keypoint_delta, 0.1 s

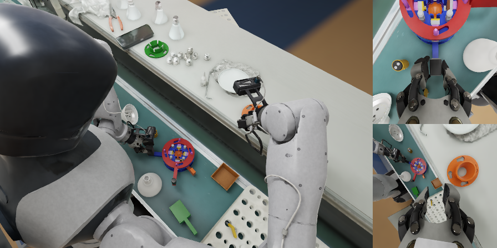R 185 584 365, -18 84 51, 96 3 28, 35. L -185 993 458, 61 79 -7, -11 0 -99, 26. Camera 1065, 0 85 52, 100 0 0

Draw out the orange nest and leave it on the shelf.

R472517480499498501489496503 L500500503504500527498500475
